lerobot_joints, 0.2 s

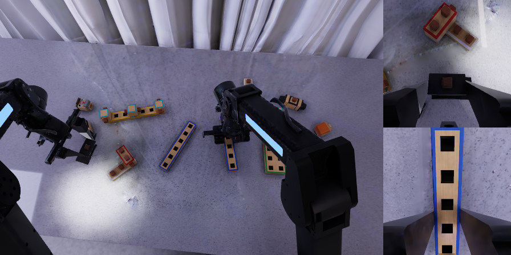R joints 19 135 102 -60 1 14, 410 -109 39, -3 -1 -100, -10 100 -1, 31. L joints 21 134 104 -77 20 -53, 374 335 82, -13 -40 -91, -97 22 4, 54. Camera 150 -6 709, 42 3 -91, 2 -100 -2
{"right_j1.pos": 18.9, "right_j2.pos": 134.7, "right_j3.pos": 102.3, "right_j4.pos": -59.7, "right_j5.pos": 1.1, "right_j6.pos": 13.6, "right_grip.pos": 37, "left_j1.pos": 20.8, "left_j2.pos": 134.2, "left_j3.pos": 104.3, "left_j4.pos": -77.1, "left_j5.pos": 20.0, "left_j6.pos": -53.2, "left_grip.pos": 64}

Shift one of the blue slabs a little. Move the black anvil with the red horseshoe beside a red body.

{"right_j1.pos": 19.6, "right_j2.pos": 133.7, "right_j3.pos": 100.9, "right_j4.pos": -58.6, "right_j5.pos": 0.6, "right_j6.pos": 18.4, "right_grip.pos": 21, "left_j1.pos": 22.3, "left_j2.pos": 141.3, "left_j3.pos": 109.8, "left_j4.pos": -83.2, "left_j5.pos": 27.9, "left_j6.pos": -46.5, "left_grip.pos": 48}
